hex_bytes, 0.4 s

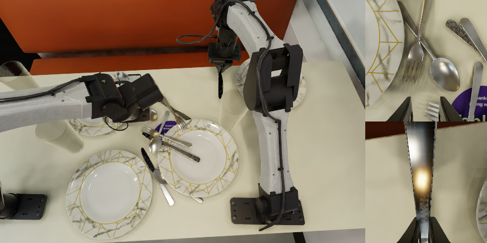R 123 617 505, -1 100 -1, 100 1 -7, 11. L -151 595 328, -1 89 46, 100 -1 5, 25. Camera 688, -2 90 44, 100 2 0

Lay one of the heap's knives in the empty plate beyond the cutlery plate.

80DA478448037BF717FFF7C493C7F877F6C9941BF0
